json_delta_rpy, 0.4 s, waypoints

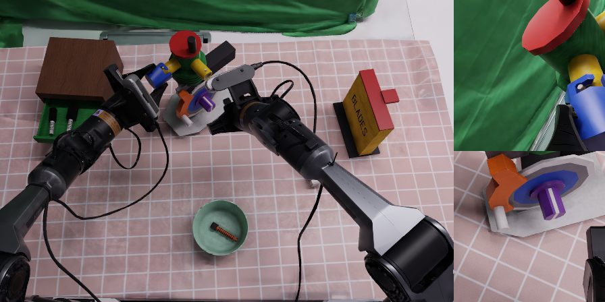R 394 -21 173, 51 26 -82, 46 -89 0, 13. L 443 135 212, 82 -52 -24, -52 -48 -71, 35. Camera 10 -3 912, 37 -1 -93, 1 -100 1

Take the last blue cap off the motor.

{"right": {"position": {"x": 13.4, "y": 9.1, "z": 47.7}, "rotation": {"roll": 1.2, "pitch": -1.7, "yaw": 15.6}, "grip": 0.00}, "left": {"grip": 0.00}}
